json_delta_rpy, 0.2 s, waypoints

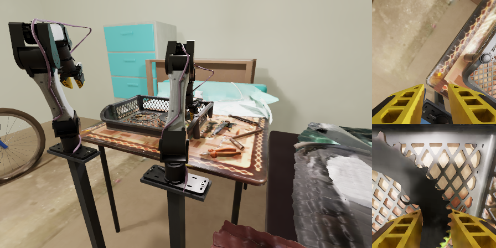R 427 -97 44, 12 -1 -99, 1 -100 1, 32. L 183 385 221, 31 20 -93, 57 -82 1, 31. Camera -414 -449 373, 85 37 -37, 40 -92 -1

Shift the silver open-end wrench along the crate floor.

{"right": {"position": {"x": 3.9, "y": -0.2, "z": -6.3}, "rotation": {"roll": 0.3, "pitch": -0.8, "yaw": 0.0}, "grip": 0.00}, "left": {"position": {"x": 0.0, "y": -0.2, "z": 0.0}, "grip": 0.34}}
